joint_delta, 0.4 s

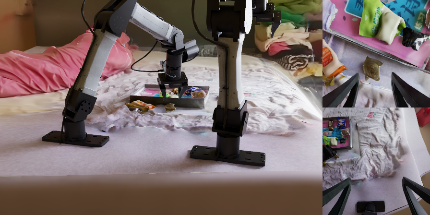R joints -12 76 99 -85 -5 -11, 268 -273 309, 48 -1 -88, -1 -100 1, 98. L joints -35 117 89 -51 -16 -61, 381 24 54, 31 13 -94, 46 -89 3, 59. Camera -917 -303 420, 92 26 -29, 27 -96 0

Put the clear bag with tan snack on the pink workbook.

R500500500500500500501 L505524423592489520499
